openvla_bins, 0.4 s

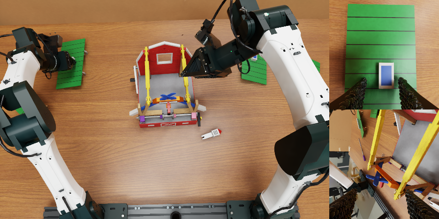R 74 -96 603, -74 32 60, 62 -5 79, 60. L -381 -184 873, 18 -17 97, 97 -11 -20, 41. Camera 789, 0 -35 -94

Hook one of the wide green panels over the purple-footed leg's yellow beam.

128 128 128 128 128 128 155 128 127 131 128 128 128 109
